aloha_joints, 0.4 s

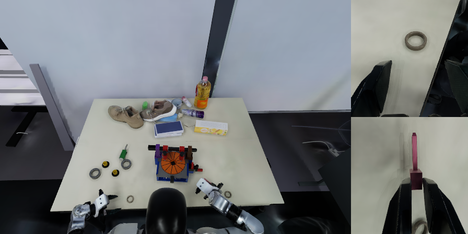R joints -33 -77 36 -40 54 66 -19, 281 -215 36, 65 -4 -76, 64 -51 58, 11. L joints 26 59 17 9 -36 -21 -73, 157 255 37, 45 -74 -49, -86 -51 -1, 59. Camera -84 -17 987, 66 2 -75, 7 -100 3
[0.456, 1.021, 0.303, 0.158, -0.631, -0.360, -1.281, 0.69, -0.574, -1.343, 0.631, -0.696, 0.950, 1.150, -0.330, 0.13]

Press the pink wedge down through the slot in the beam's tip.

[0.456, 1.021, 0.303, 0.158, -0.631, -0.360, -1.281, 0.67, -0.536, -1.291, 0.853, -0.772, 0.622, 1.122, -0.496, 0.00]
